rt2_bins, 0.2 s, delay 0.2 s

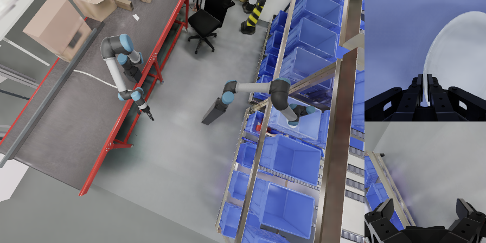R 472 -41 329, 35 49 -80, -46 -65 -60, 85. L -166 1401 120, 0 11 -99, -4 99 11, 6. Camera 607 346 1514, -18 -7 -98, -38 93 0

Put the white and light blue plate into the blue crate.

0 128 128 128 128 128 128 0 128 128 125 128 128 128 254
